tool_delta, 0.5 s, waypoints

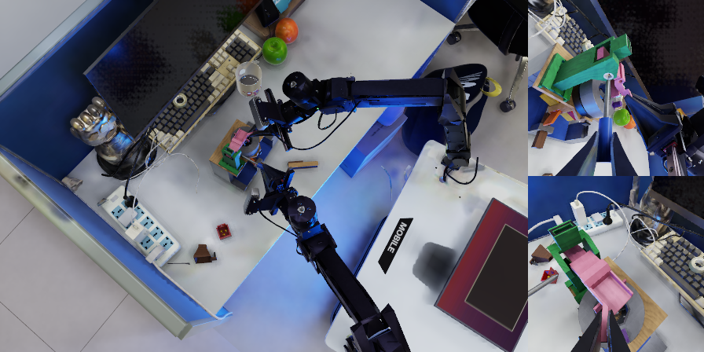R -26 1114 428, -81 52 -27, -31 1 95, 5. L 2 1113 328, -53 24 81, 25 -87 42, 11. Camera 1332, 0 96 27, 100 0 0

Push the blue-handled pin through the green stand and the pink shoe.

R504492498494501503495 L500499500500500501489
